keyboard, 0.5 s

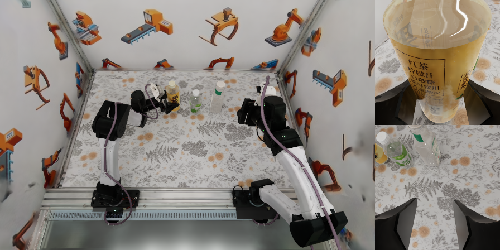R 245 697 457, -16 48 86, 98 16 9, 54. L -56 854 639, 91 -3 42, 42 5 -91, 61. Camera 945, 1 87 50, 100 -1 0

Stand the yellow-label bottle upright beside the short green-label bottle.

L> w1 z26
